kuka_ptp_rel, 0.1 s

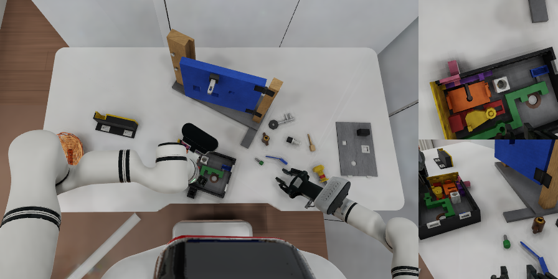R joints -23 103 -94 -80 -86 -57 79, 240 -225 46, 51 58 -64, 75 -66 0, 29. L joints -60 -101 149 94 123 74 -232, 243 51 67, 4 -10 -99, -56 -83 6, 19. Camera 147 19 872, 25 -1 -97, -2 -100 1

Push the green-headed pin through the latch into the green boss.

R: PTP_REL {A1 -0.10, A2 -0.03, A3 -0.09, A4 -0.05, A5 -0.08, A6 -0.06, A7 0.10}
R: GRIP(29.6)
L: PTP_REL {A1 2.90, A2 3.85, A3 1.40, A4 3.38, A5 0.92, A6 -4.17, A7 5.94}
L: GRIP(17.6)
